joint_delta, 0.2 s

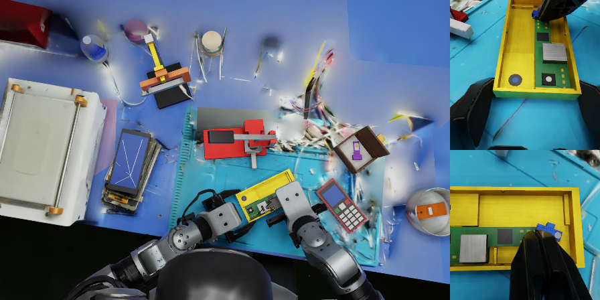R joints 4 -36 18 -43 34 58 -9, 182 -122 20, 55 27 -79, 46 -89 2, 0. L joints -6 36 -51 -22 -11 20 -5, 153 -38 11, 40 -77 -50, -88 -47 1, 68. Camera 159 8 873, 14 0 -99, 4 -100 1

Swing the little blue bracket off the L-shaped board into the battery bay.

R486507498505511513498500 L500500500500500500500484
